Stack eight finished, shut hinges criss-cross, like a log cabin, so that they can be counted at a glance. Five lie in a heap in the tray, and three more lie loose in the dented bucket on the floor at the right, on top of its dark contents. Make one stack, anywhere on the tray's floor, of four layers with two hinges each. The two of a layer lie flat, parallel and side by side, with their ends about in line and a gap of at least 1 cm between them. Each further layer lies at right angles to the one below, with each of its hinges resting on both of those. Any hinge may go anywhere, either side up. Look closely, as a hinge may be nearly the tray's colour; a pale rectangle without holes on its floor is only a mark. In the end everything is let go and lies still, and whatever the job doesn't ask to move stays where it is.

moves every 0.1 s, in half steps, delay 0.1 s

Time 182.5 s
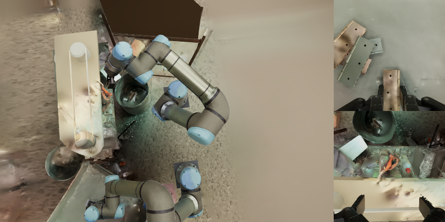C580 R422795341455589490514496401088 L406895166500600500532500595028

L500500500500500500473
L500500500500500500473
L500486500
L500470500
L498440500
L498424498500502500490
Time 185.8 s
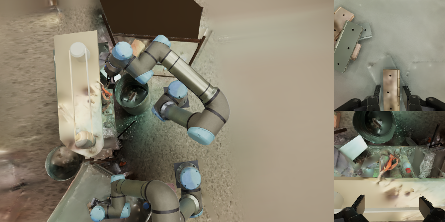C580 R422795341455589490514496401088 L414895166500600500538501593038

L494444499500492500540
L488436496500484500540
L471448491500464500540
L460470485500448500532
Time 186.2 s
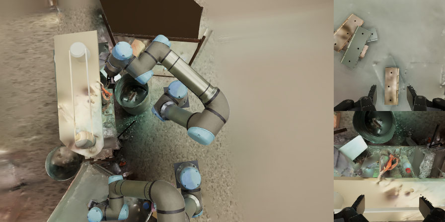C580 R422795341455589490514496401088 L412885166500600499529501596064

L445490479500426500520
L441496476500418500507
L435500475498412500500
L435500475498414500500
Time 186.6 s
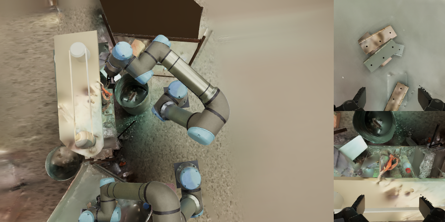C580 R422795341455589490514496401088 L401884162500600499480501598084

L439500476498418500500
L445500479500426500500
L460500485500444500500
L471500489500462500500
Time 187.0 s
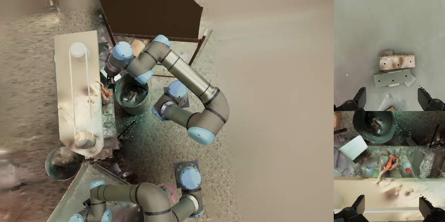C580 R422795341455589490514496401088 L391884158501600498437502578084

L489500494500482500500
L494500497500492500500
hold
hold
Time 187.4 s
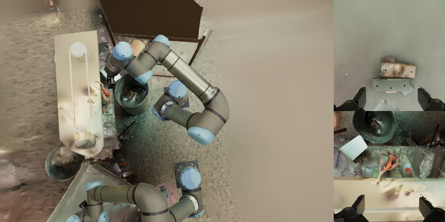C580 R422795341455589490514496401088 L389884158501600498431502572084

hold
L502514500
L502528498500502502500
L502546498
L500554498
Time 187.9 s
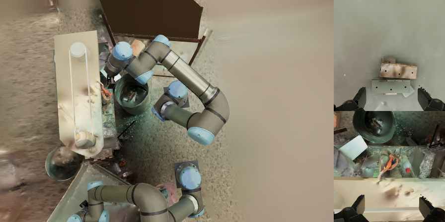C580 R422795341455589490514496401088 L389888158500600498431501573084

L500544498
L500530498
L502516498
L502514500
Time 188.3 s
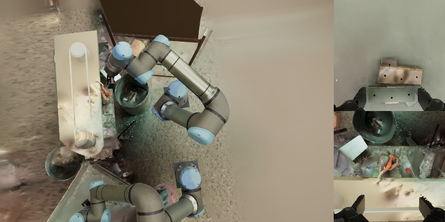C580 R422795341455589490514496401088 L389894157500600498431501573084

L502508500
L500504500
hold
hold
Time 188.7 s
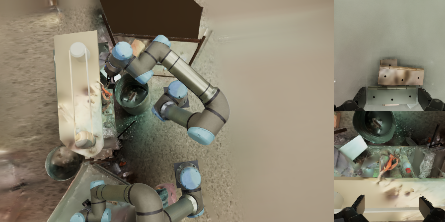C580 R422795341455589490514496401088 L389895157500600498431501573083

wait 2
L500500500500500502460
L500500500500500502460
L500500500500500500460
L500498500500500500460
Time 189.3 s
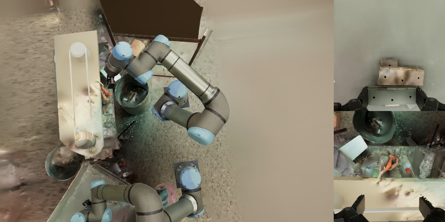C580 R422795341455589490514496401088 L389895157499600498431501573075

L500498500500500500460
L500500500500500500460
hold
hold
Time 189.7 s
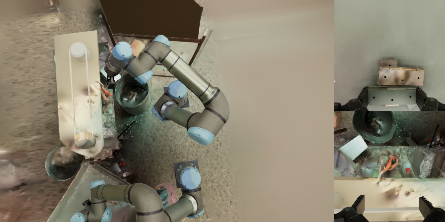C580 R422795341455589490514496401088 L389895157500600498431501573075

hold
hold
L500482500
L500464500
L511440508500494500490
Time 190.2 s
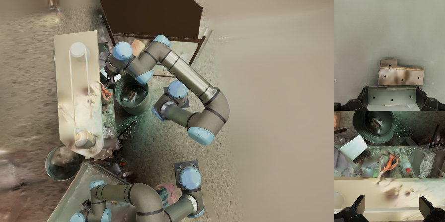C580 R422795341455589490514496401088 L389893157500600498431501573075

L523432518500488500490
L554450541502472500490
L578476559502460500490
L594496572502452500490
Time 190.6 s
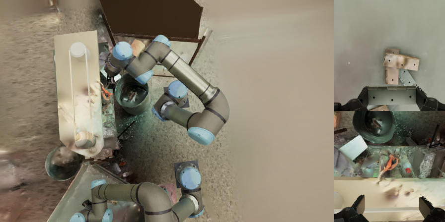C580 R422795341455589490514496401088 L398884163500600499421501562075

L593498574502450500490
L574500557502462500490
L554500541502472500490
L523498518500488500490
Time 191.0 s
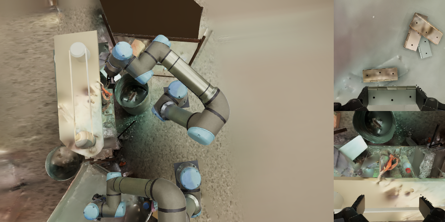C580 R422795341455589490514496401088 L412884174500600500408500540075

L511498510
hold
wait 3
L507512505
L515526508
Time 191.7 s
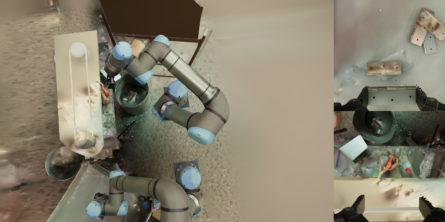C580 R422795341455589490514496401088 L413884175500600500407500538075

L524548514
L530562515
L524560512
L513552506
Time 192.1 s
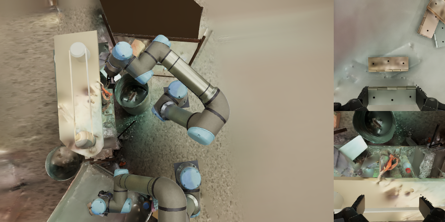C580 R422795341455589490514496401088 L418893178500600500407500538075

L504534503
L502524500
L502510500
L500506500
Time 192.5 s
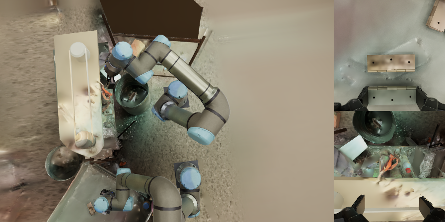C580 R422795341455589490514496401088 L418897178500600500407500538075

L502502500500500498514
L500502500500500498508
L500502500500500498508
hold
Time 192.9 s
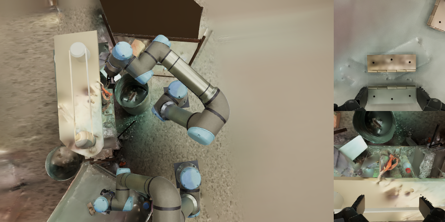C580 R422795341455589490514496401088 L418898178501600499407501538084

hold
hold
hold
L500484500
L500468500
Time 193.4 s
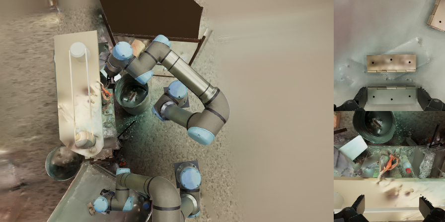C580 R422795341455589490514496401088 L418898178501600500407501538083

L496438497
L494422497500496500500
L478430488496484499460
L462448482494470497460
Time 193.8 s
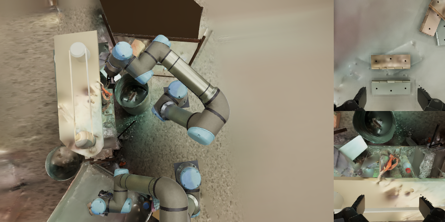C580 R422795341455589490514496401088 L417886177501600499406502535081

L437476465489452494460
L424490457487442494472
L413502451485434493487
L411500451483434495500
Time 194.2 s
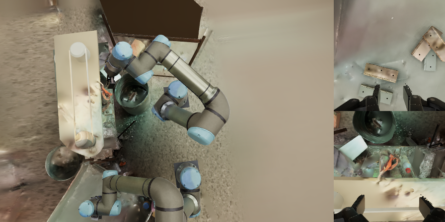C580 R422795341455589490514496401088 L404882171506600493400506502037

L411500451483432495500
L410500453480434497500
L418502456482438499500
L424502459482444499500
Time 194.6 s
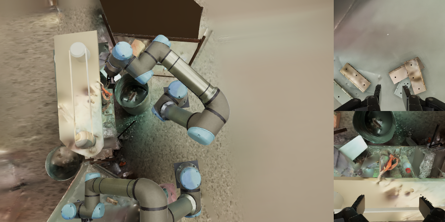C580 R422795341455589490514496401088 L387882162513598486408506460037

L444502469486458500500
L459500477490470500500
L484500489494486499500
L493500495498494500500
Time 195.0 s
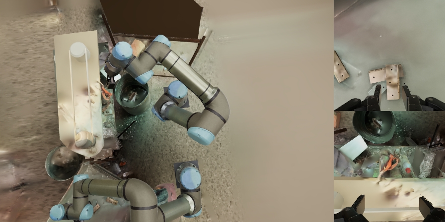C580 R422795341455589490514496401088 L379883158516597482419503441037

hold
hold
hold
hold
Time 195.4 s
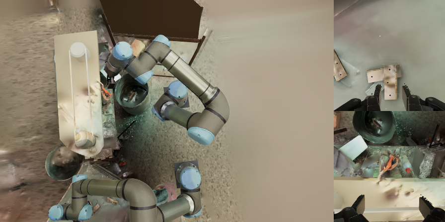C580 R422795341455589490514496401088 L379883158517597482419503441037

L505520495498500500500
L510540489496500501500
L512554488
L510550489
L505536493
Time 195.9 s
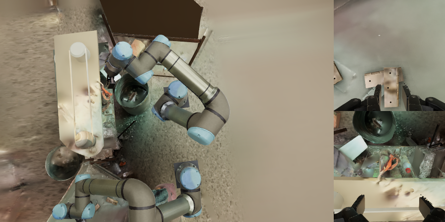C580 R422795341455589490514496401088 L381890156516597480419501441037

L505524495
L503510496
L502506498
hold
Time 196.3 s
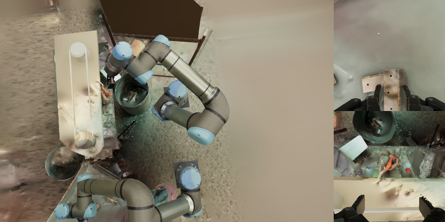C580 R422795341455589490514496401088 L381893155516597480419501441037

hold
hold
L500500500500500500463
L500500500500500500463
L500500500500500500466
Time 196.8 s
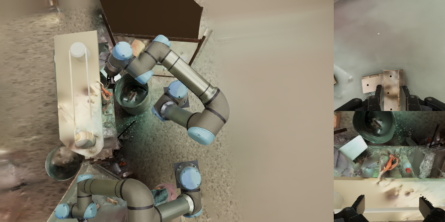C580 R422795341455589490514496401088 L381893155516597480419501441028

L500500500500500500473
L500500500500500500473
L500500500500500500473
L500482500
L500464500
L504436503502504500490
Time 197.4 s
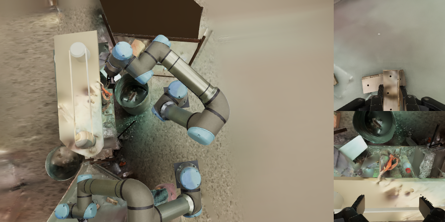C580 R422795341455589490514496401088 L382891155517597480419502441028

L508420503504508501490
L530434513510528500490
L550458518514544500490
L574484528520564501490
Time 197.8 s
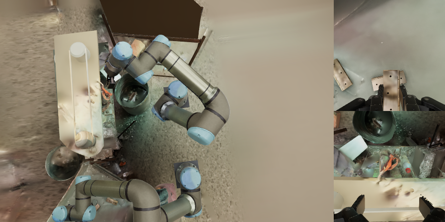C580 R422795341455589490514496401088 L387881157514597483411505454028

L584490532522570502490
L592496535524578504490
L592496535521578506490
L586496532519574507490
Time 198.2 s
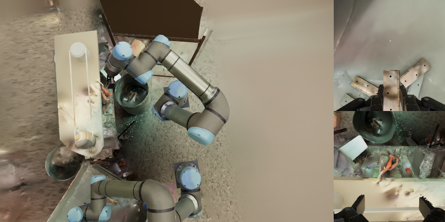C580 R422795341455589490514496401088 L403880163506599492400506500028

L580496531517568507490
L559496524513550508490
L542496517509536506490
L519498507503518505490
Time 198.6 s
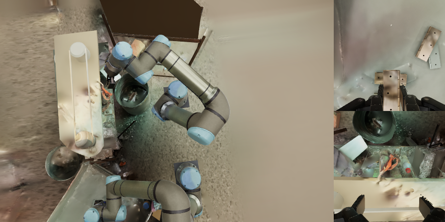C580 R422795341455589490514496401088 L415880168501600499406501535028

L508498503502508502490
hold
hold
hold
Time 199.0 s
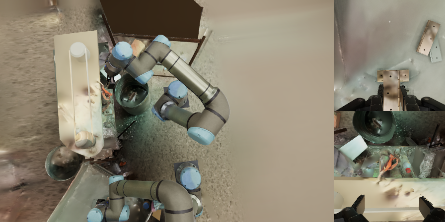C580 R422795341455589490514496401088 L416879168500600500408500538028

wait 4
L508512501
L515524505
L527548508
L533562511
L527562508
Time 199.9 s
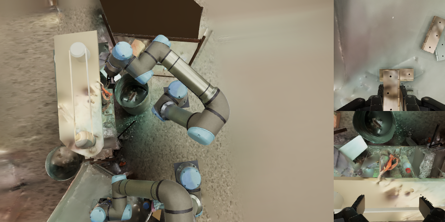C580 R422795341455589490514496401088 L420886169499600500407499538028

L513552504
L504532503
L502522502
L502510502
